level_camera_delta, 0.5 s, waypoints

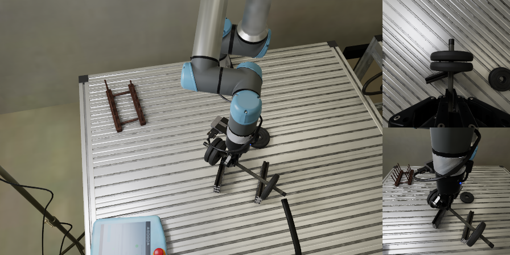R 135 996 518, 0 100 0, 60 0 80, 12. Camera 1126, 0 84 55, 100 0 0

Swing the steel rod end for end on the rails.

R512500498500559500489
